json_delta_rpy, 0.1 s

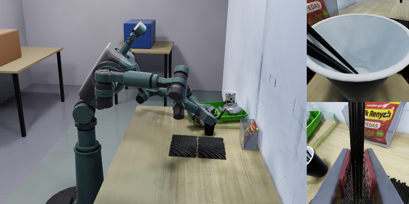R 763 -131 163, 76 38 -52, 35 -92 -16, 12. L 762 42 65, 32 -88 -34, -94 -34 -1, 67. Base. Camera 388 -1814 881, 2 94 -34, 100 -3 0

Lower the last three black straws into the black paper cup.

{"right": {"position": {"x": 2.6, "y": 29.3, "z": 10.5}, "rotation": {"roll": 0.7, "pitch": -3.0, "yaw": 4.4}, "grip": 0.11}, "left": {"grip": 0.77}}
